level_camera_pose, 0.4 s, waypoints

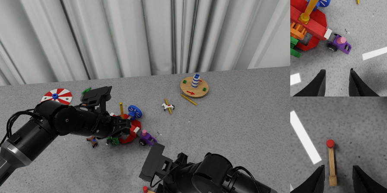R 44 572 190, -36 92 18, 40 -2 92, 33. L -69 502 315, 47 82 34, 88 -44 -16, 26. Camera 654, 0 75 66, 100 0 0
R511643298464592518540498592033 L483626329547582534588456484026

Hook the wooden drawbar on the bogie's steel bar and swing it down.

R512650295475596509535500594033 L483626329547582534588456485026
